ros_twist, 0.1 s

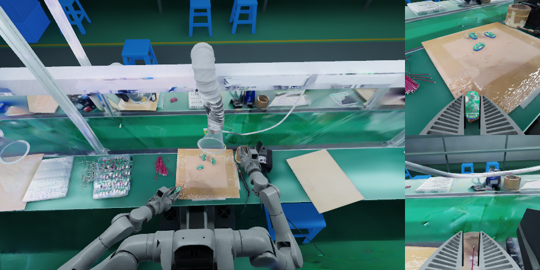R 574 -309 98, 89 3 -45, 1 -100 -5, 25. L 339 109 43, 61 -45 -64, -59 -81 1, 24. Camera -109 -21 1270, 56 -2 -83, -4 -100 0

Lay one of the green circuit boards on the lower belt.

right_twist: {linear: {x: 0.000, y: 0.000, z: 0.000}, angular: {x: 0.00, y: 0.00, z: 0.00}}
right_gripper: {position: 0.026}
left_twist: {linear: {x: 0.258, y: 0.060, z: 0.059}, angular: {x: 0.03, y: 0.02, z: 0.32}}
left_gripper: {position: 0.000}
